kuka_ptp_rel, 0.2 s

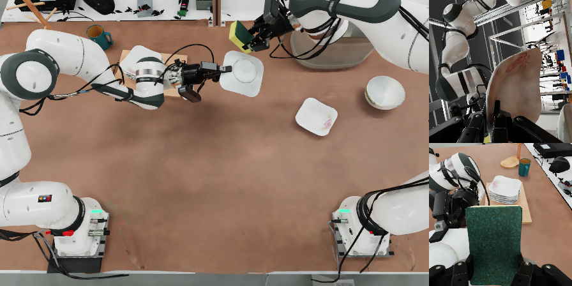R joints 19 10 10 -112 57 139 -92, 563 -97 326, 13 72 -68, 99 -16 2, 54. L joints 4 50 -41 -106 -99 104 -100, 467 -36 290, -14 -92 37, 18 -39 -90, 10. Camera -92 7 1032, 36 1 -93, 0 -100 -1

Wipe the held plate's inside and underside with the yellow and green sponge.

R: PTP_REL {A1 -0.40, A2 0.43, A3 -0.69, A4 2.52, A5 -1.66, A6 -2.20, A7 1.54}
R: GRIP(13.2)
L: PTP_REL {A1 0.03, A2 -0.16, A3 0.04, A4 -0.10, A5 0.10, A6 0.08, A7 0.32}
L: GRIP(0.0)
